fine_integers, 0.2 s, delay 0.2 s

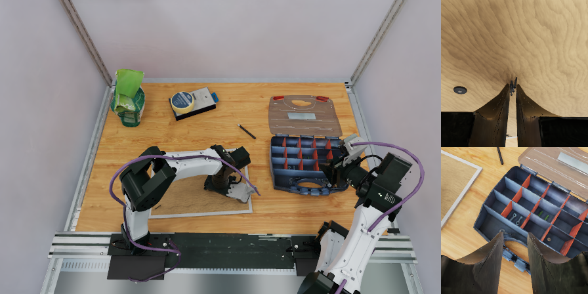R 208 -291 225, 79 47 -40, 51 -86 1, 30. L 201 70 27, -5 3 -100, -92 38 5, 6. Camera -155 14 969, 49 2 -87, 1 -100 -2
20822,-29086,22518,-23234,-6478,-15284,2957,20088,6960,2737,17393,-25905,-811,605

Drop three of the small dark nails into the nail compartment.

20820,-29096,22511,-23255,-6452,-15257,2984,20958,5881,4507,17423,-25914,237,104
